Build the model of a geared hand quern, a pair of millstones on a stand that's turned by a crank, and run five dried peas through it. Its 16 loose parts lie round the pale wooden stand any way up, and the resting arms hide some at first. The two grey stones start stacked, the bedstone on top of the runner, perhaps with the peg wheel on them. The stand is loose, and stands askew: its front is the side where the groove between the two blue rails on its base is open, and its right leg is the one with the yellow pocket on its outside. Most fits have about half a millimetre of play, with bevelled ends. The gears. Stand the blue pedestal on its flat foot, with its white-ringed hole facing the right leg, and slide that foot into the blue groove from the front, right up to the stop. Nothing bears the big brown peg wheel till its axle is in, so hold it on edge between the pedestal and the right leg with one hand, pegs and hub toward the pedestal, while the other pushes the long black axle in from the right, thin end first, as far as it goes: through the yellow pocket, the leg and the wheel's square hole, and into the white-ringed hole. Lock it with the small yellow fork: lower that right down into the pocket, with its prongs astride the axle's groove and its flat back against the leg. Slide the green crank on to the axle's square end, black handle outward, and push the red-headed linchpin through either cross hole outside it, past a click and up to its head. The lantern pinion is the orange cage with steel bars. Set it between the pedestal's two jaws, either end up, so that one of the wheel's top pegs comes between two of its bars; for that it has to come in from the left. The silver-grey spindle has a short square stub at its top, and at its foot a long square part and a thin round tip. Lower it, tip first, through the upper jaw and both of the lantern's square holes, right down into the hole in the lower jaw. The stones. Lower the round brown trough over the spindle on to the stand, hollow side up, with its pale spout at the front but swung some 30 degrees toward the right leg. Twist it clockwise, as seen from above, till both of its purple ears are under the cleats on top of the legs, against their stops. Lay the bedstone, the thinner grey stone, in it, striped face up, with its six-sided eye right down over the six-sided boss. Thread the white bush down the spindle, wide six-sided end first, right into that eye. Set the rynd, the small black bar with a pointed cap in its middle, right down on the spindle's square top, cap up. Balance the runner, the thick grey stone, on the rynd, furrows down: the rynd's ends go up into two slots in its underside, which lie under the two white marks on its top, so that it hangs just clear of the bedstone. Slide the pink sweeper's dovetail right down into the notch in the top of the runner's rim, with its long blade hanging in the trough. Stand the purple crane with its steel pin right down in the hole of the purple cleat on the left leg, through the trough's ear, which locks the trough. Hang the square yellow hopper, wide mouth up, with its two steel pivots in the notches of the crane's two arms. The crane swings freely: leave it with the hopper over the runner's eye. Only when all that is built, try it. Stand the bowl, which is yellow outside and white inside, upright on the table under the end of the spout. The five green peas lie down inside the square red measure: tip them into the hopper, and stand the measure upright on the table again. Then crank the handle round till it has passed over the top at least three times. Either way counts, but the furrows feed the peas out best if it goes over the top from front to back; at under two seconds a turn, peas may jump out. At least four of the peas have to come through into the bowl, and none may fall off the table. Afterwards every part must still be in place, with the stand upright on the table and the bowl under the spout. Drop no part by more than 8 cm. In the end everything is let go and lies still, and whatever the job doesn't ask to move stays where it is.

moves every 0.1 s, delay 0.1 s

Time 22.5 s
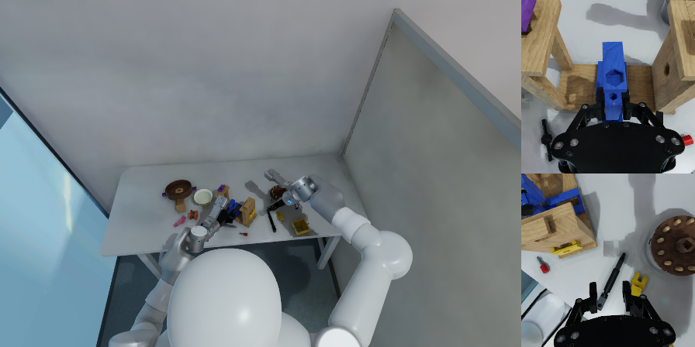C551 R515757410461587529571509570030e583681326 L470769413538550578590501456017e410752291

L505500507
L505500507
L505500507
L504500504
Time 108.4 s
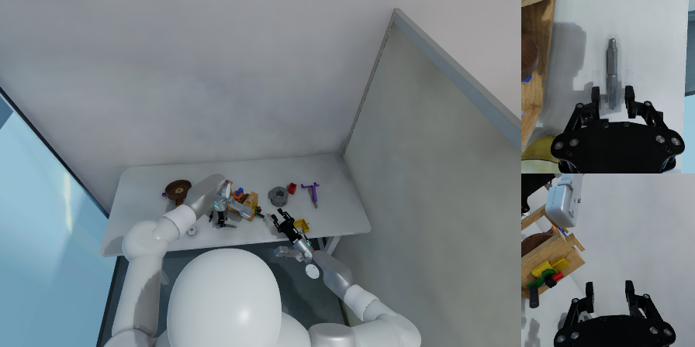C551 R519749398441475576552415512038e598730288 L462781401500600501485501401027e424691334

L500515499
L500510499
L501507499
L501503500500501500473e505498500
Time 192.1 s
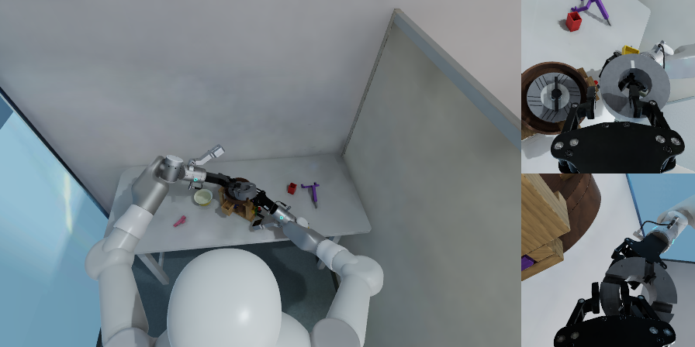C551 R488727412420458543470465411025e576717324 L479718412582554520546460421036e397693326

R499501499
hold
hold
L503502501
L506503502
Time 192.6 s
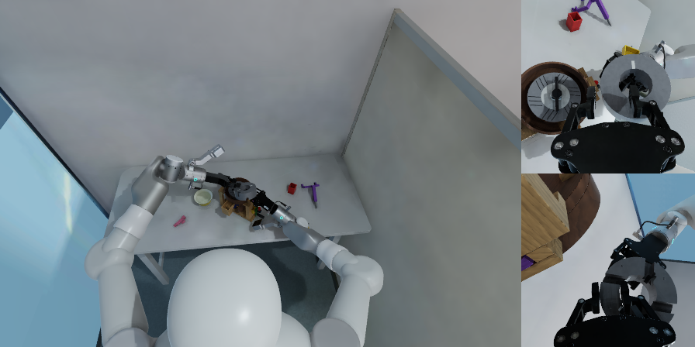C551 R488727412420458543470465411025e576717324 L479718413582554520546460421036e397693327

L510505501500501499500
L510506501
L509507501
L507504501
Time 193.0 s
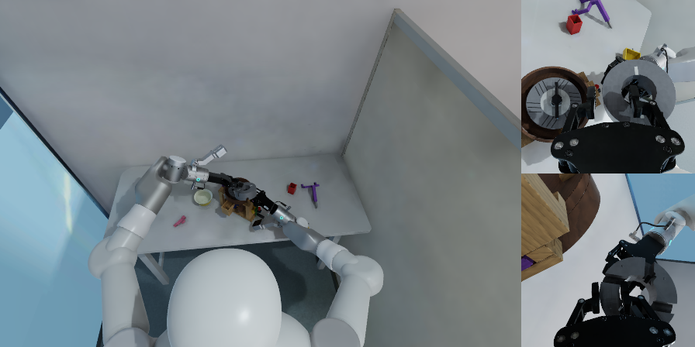C551 R488727412420458543470465411025e576717324 L482720414582553520545460420036e399694328

L506504500
L506504500
L507505501
L507504501
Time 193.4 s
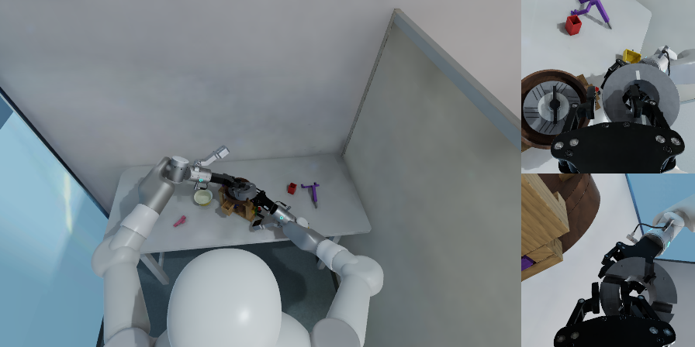C551 R488727412420458543470465411025e576717324 L484721414582553520545460420036e401694328

L505504500
L503502499500500500463
L502502499500500500463
L501501499500500500476
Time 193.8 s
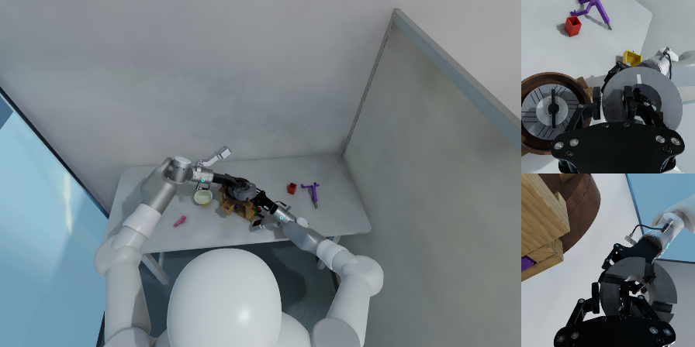C551 R488727412420458543470465411025e576717324 L485722415582553520545460420024e401695329

L501500499500500500478
L501500499500500500478
L501500500500500500478
hold
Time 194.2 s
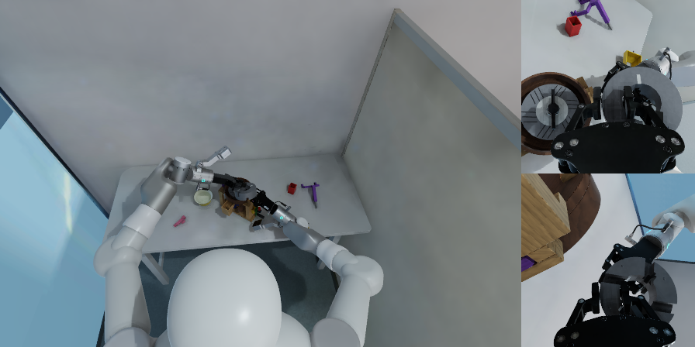C551 R488727412420458543470465411025e576717324 L485722414582553520545460420024e401695328

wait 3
L501500500500500499514
L500500499500500500511
L500500499500500500508
hold
hold
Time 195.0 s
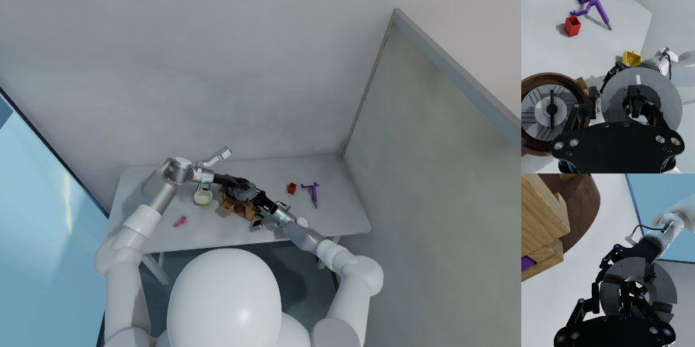C551 R488727412420458543470465411025e576717324 L486722414582553520545460420033e401695328

hold
hold
L500500500
L500501500
hold
L500502499
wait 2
L500501500500500500467
L500501500500500500467
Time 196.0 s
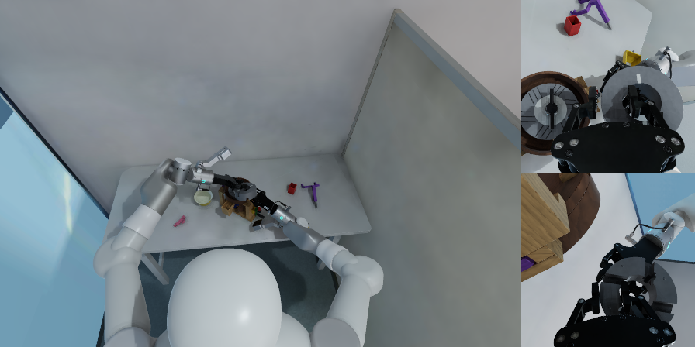C551 R488727412420458543470465411025e576717324 L486722414582553520545460420025e401695328

L500501500500500500477
L500501500500500500477
L500501500500500500477
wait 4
R500500500500500500514
R500500500500500500508
R500500500500500500506
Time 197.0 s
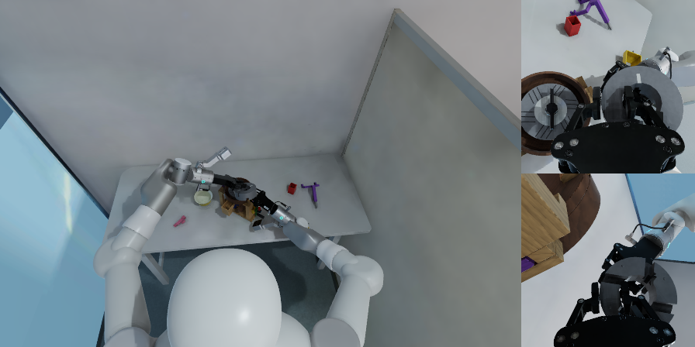C551 R488727412420458543470465411033e576717324 L485723414582553520545460421024e401696328

hold
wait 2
R503502499
R506503497
R515508494
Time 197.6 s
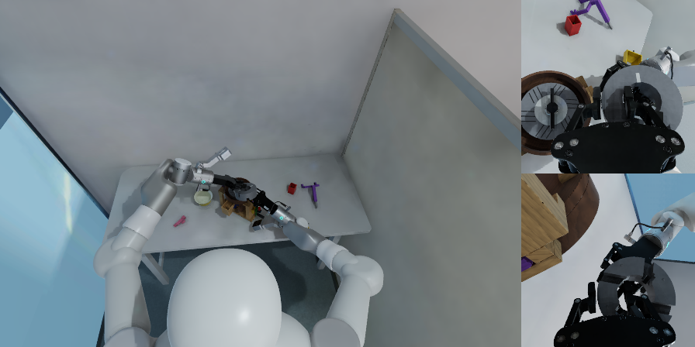C551 R490728411420458543471465411033e579717322 L485723414582553520545460421024e401696328

R523512491498501500500
R531517493490500499500 L497502506503500501490
R534518496484499499500 L494505511506499502490
R533517503477500499500 L489511523513496504490
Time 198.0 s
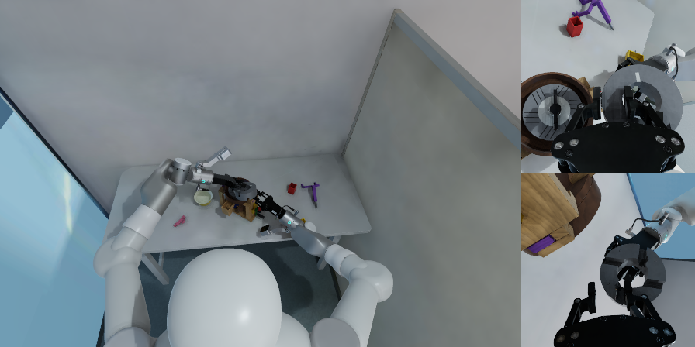C551 R502735410419467549470450418033e586714318 L484724418581553525547467418024e401696328

R528515507472499499500 L484516532518495506490
R524512507470499500500 L482520533518495506490
R521511508470500501500 L482520533519494506490
R519510507470499501500 L486516524514495505490
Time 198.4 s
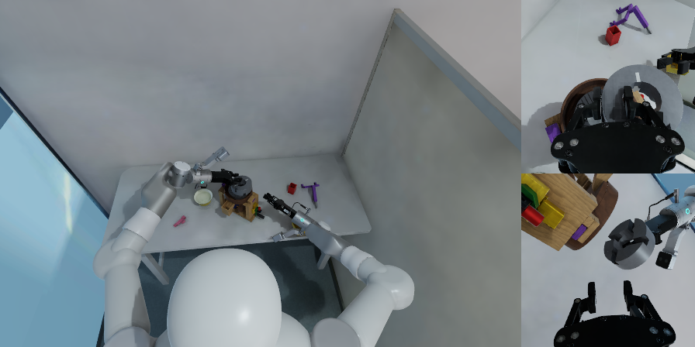C551 R511741413418492557471420448033e595707313 L477730431573551546555495417024e400698327

R519510507470499501500 L491512514508498503490
R520509506472501501500 L496505507504499501490
R520509505473501500500 L498503503
R515506503481500500500
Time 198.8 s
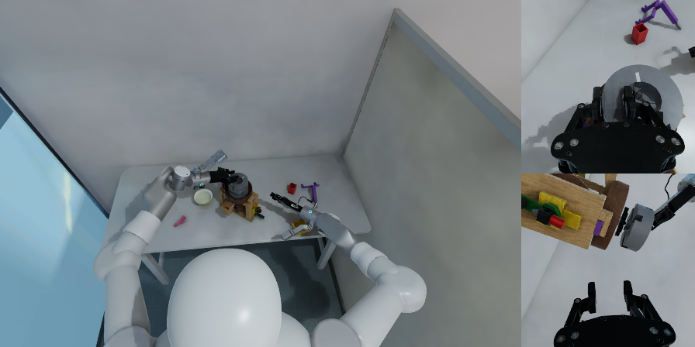C551 R518745416418516556471405485033e598703311 L475732434572550549556500417024e400700327

R513502504489501500500e502500498
R508503501494501500500e502503497
R504501501
R502502500
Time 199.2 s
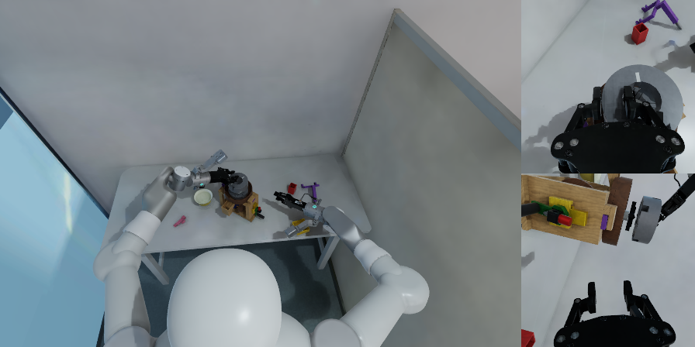C551 R520745416419520555471405492033e599702311 L475732434571550549557500418024e400700327

R502502500
R502502500
R502501500
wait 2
L500501499499502500490
L499502499499503501490
L499505501
L500508500
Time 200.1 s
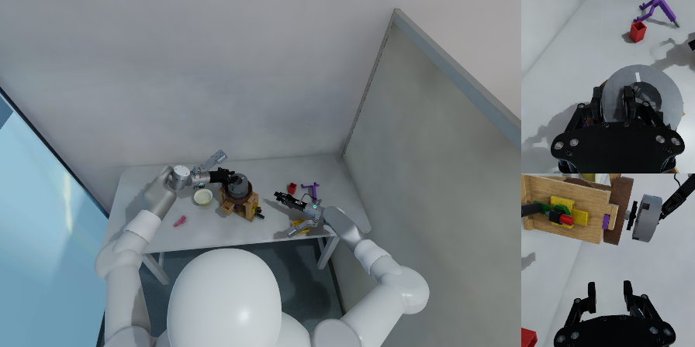C551 R520746416419520555471405492033e599702311 L475733434572550547555500416024e401700327

L500510499500502500490
L500512500
L500510500499502500490
L500508499
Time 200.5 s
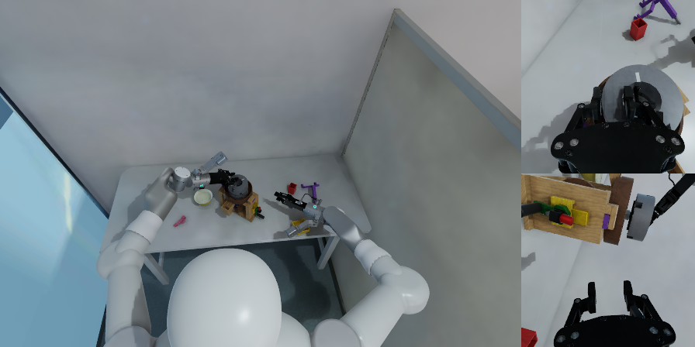C551 R520746416419520555471405492033e599702311 L475737434573550546553500415024e402701328

L500505499
L501504497
L500503500
L497502502
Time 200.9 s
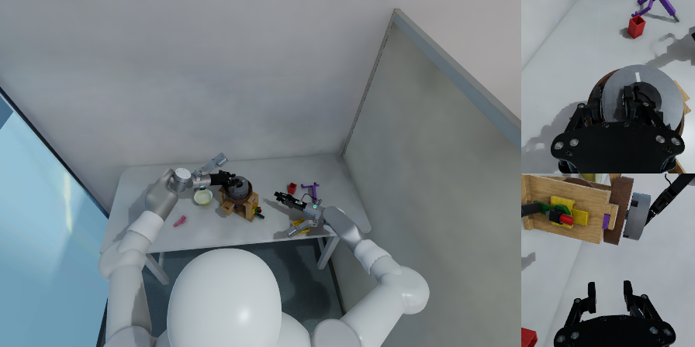C551 R520746416419520555471405492033e599702311 L475738434574550546553499415024e402701328

L498502501
L500502499
L501504499
L500506499
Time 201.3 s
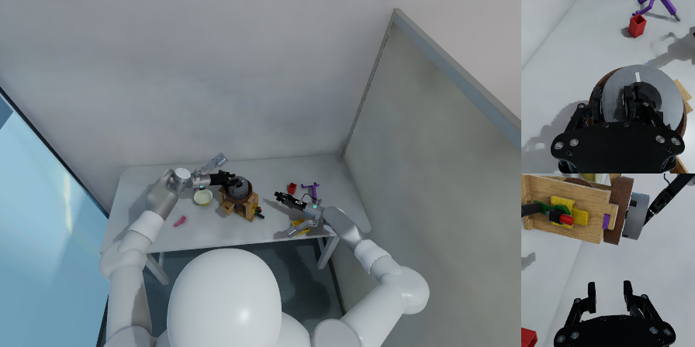C551 R520746416419520555471405492033e599702311 L475739434573550546553499415024e403702328

L499505499
L500503499
hold
hold
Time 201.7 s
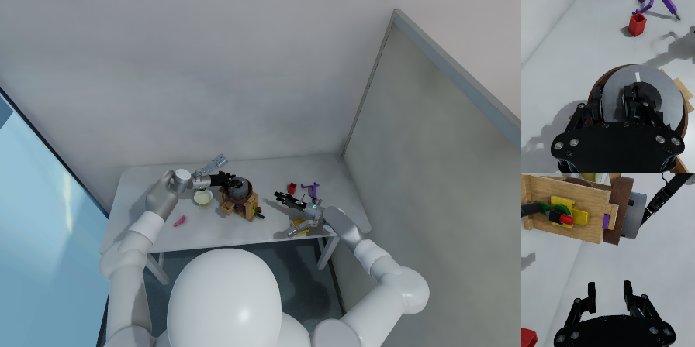C551 R520746416419520555471405492033e599702311 L475740434574550545553500415024e403702328

hold
hold
L500501499500501500514
L500501500500501500508
L499501500500500501506
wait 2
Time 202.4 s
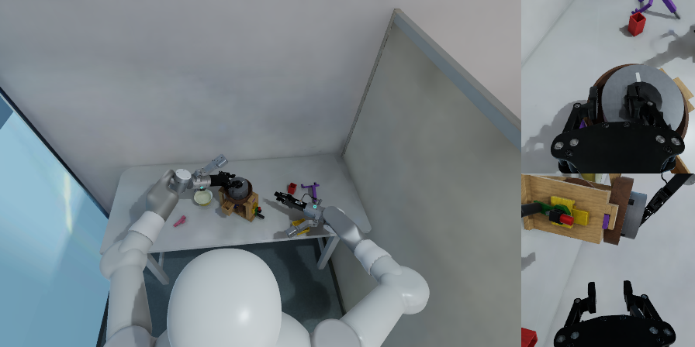C551 R520746416419520555471405492033e599702311 L475740434574550545552500415032e403702328

hold
L496498499
L494496497
L486491492499500500500
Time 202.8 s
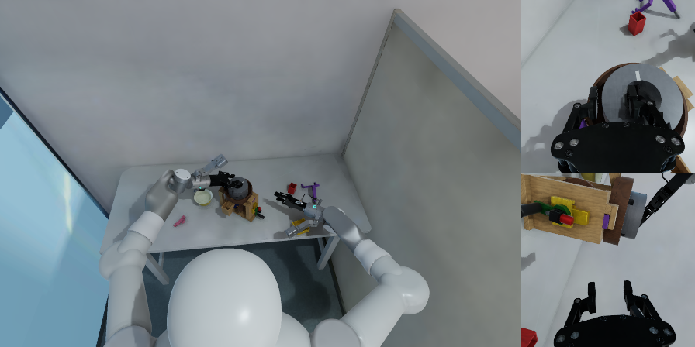C551 R520746416419520555471405492033e599702311 L474739433573551545552500415032e401701327

L478486488498500500500
L465490484495498504500
L457497480492496507500
L451512480493496511500
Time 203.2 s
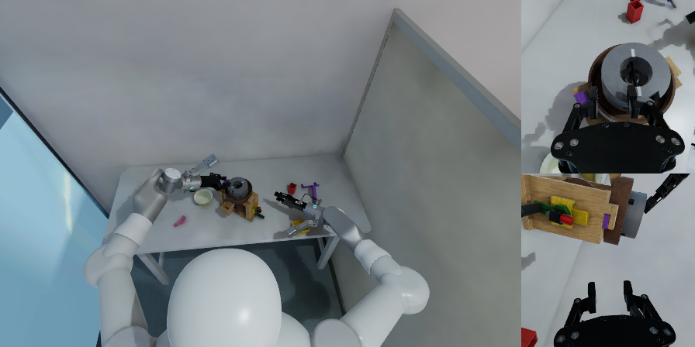C551 R520746416419520555471405492033e599702311 L462737426569558542555496416032e392699323

L448525481493497513500
L448536481493497514487
L449538483494497513487
L450540481493496513492
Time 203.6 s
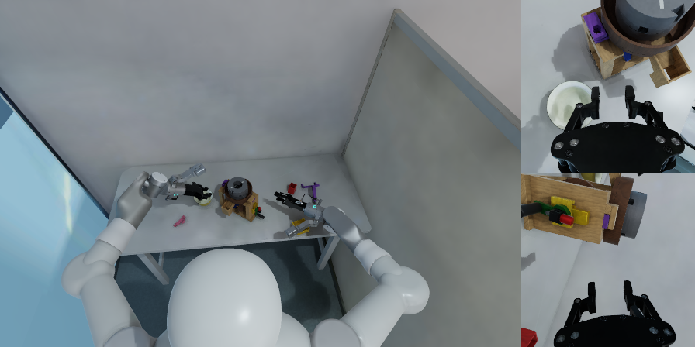C551 R520746416419520555471405492033e599702311 L438752417553576538560499420020e382697316

L450541481493495514500
L451541480491494514500
L451540479488492514500e495505494
L452535478486491513500e500503499
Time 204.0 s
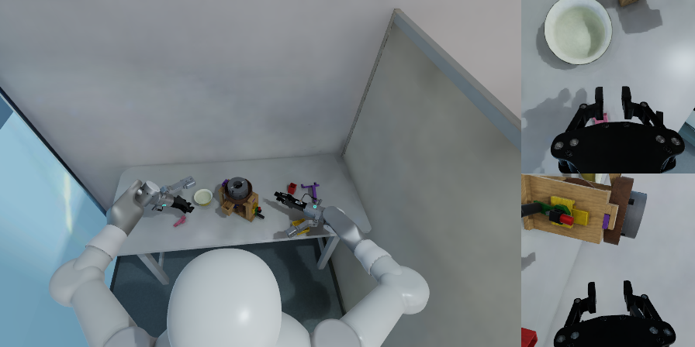C551 R520746416419520555471405492033e599702311 L420766409534589531566501425020e379696313

L455531478484490512500
L465521484487492510500
L479512490491494507500
L490505496496497503500
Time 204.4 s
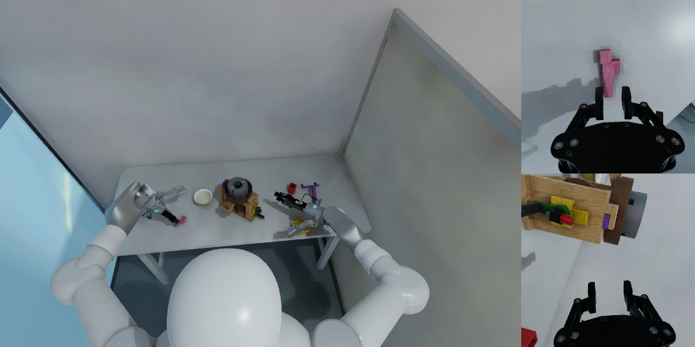C551 R520746416419520555471405492033e599702311 L405776401519597516575496434020e380696314

L498502499
hold
hold
L501503501
L502507501
